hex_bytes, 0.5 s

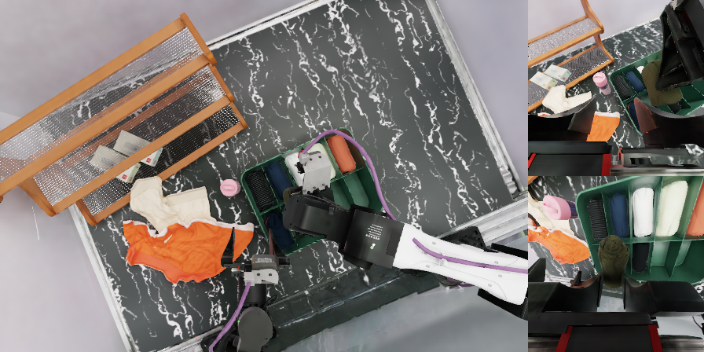R 83 725 -57, -31 92 23, 93 24 28, 32. L -28 713 -100, 0 25 97, 99 12 -3, 77. Camera 898, 0 100 4, 100 0 0

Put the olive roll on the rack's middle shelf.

B5A7A87F98088F9C16B9785A9F48D36CA98DA702AE
